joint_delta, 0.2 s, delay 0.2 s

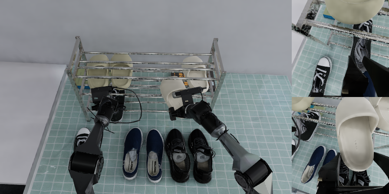R joints 36 106 -103 -13 60 24, 410 -48 244, 55 15 -82, 27 -96 1, 93. L joints -9 101 -86 19 50 -30, 463 298 176, 51 19 -84, 25 -97 -7, 34. Camera -191 85 1126, 60 3 -80, 4 -100 0

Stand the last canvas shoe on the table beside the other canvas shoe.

R565384662433471623481 L510540493494468510500
